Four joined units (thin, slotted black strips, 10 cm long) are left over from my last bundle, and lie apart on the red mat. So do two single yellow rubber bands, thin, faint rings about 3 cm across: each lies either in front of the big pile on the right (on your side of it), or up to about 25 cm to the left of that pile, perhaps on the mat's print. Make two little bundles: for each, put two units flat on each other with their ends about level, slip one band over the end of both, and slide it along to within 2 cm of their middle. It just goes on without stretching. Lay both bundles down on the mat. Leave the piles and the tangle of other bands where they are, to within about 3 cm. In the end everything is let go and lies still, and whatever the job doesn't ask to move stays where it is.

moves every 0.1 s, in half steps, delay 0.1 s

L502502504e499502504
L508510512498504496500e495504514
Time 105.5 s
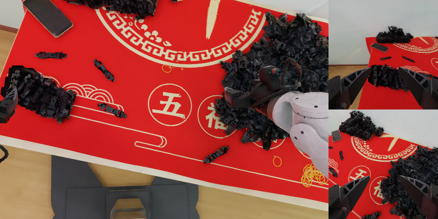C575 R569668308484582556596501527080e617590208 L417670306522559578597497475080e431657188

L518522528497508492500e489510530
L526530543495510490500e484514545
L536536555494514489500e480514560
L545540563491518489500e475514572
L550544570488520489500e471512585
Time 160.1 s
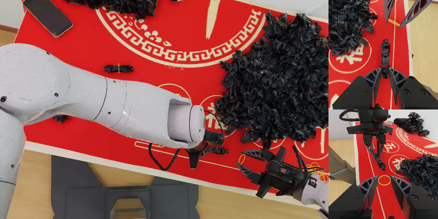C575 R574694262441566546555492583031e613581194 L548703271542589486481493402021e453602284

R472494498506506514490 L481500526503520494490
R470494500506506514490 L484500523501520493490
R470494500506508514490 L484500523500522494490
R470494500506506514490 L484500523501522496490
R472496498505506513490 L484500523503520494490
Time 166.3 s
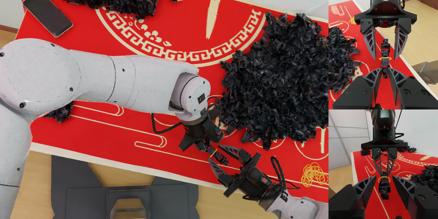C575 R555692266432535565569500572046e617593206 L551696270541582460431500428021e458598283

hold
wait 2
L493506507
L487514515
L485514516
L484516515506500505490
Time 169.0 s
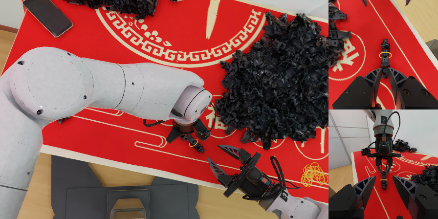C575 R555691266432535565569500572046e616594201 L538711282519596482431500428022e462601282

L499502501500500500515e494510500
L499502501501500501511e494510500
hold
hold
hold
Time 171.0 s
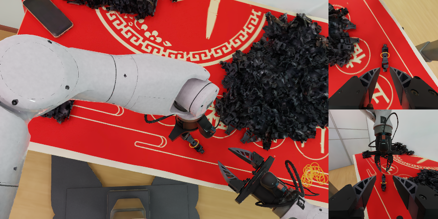C575 R559681263433535565569500572046e610588183 L538699282519597482431500428034e458596283

hold
hold
hold
hold
hold
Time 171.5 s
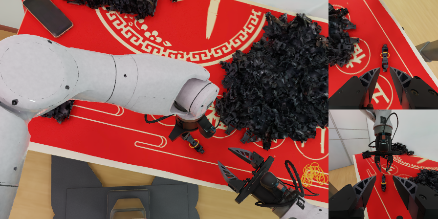C575 R559681263432535565569500572046e610588183 L538699282519597482431500428034e458596283

hold
hold
hold
hold
hold
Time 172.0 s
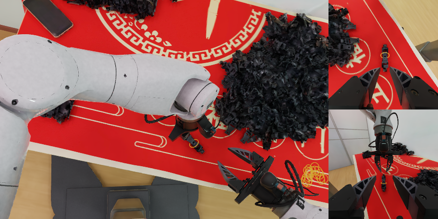C575 R558681263432535565569500572046e610588183 L538699282518597482431500428034e458596283

hold
hold
hold
hold
hold
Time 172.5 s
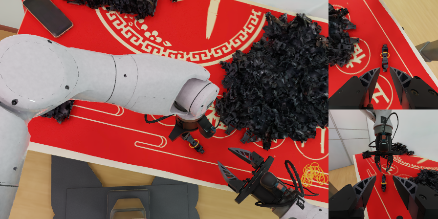C575 R558681263432535565569500572046e610588183 L538699282518597482431500428034e458596283

done
